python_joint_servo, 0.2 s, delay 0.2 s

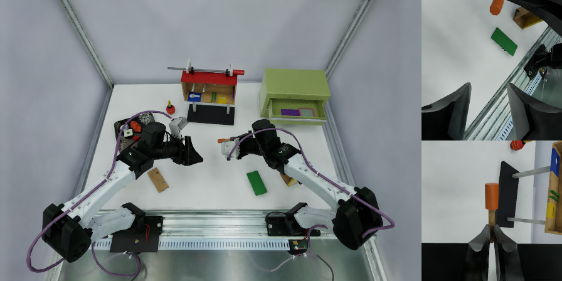R joints 33 69 47 -11 -23 -67, 286 -68 188, 43 75 -50, 71 6 70, 7. L joints -32 60 46 -20 30 -25, 207 67 202, 36 -80 -48, -53 -60 60, 49. Camera -174 2 951, 51 1 -86, 1 -100 -1
right.servo_j([0.584, 1.196, 0.813, -0.196, -0.399, -1.174])
right.gripper.move(0.007)
left.servo_j([-0.558, 1.051, 0.802, -0.350, 0.516, -0.432])
left.gripper.move(0.049)

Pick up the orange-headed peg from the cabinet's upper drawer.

right.servo_j([0.672, 1.214, 0.780, -0.162, -0.485, -1.424])
right.gripper.move(0.000)
left.servo_j([-0.558, 1.052, 0.801, -0.339, 0.521, -0.429])
